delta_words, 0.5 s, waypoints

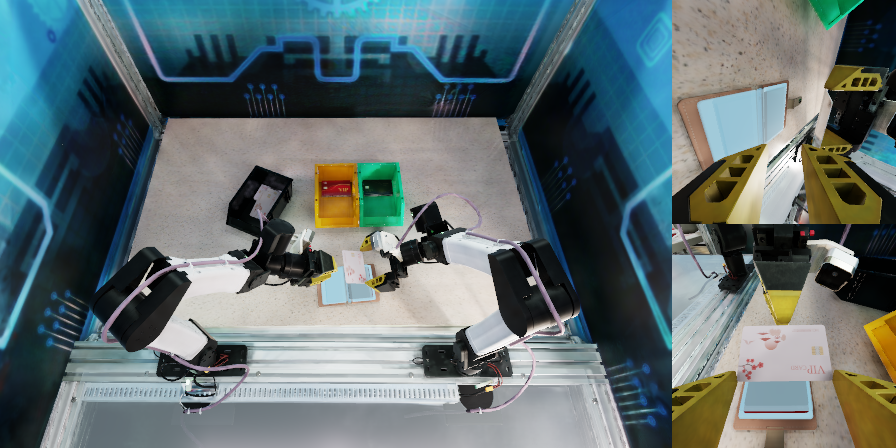R 80 858 381, -89 44 -10, -11 0 99, 84. L -9 868 370, 84 54 10, 53 -84 12, 30. Camera 942, 0 87 50, 100 -1 0

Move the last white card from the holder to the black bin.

R up 1 near 1 tipleft 1 close 6 L right 16 up 34 away 5 tipaway 3 cw 2 tipright 8 open 1
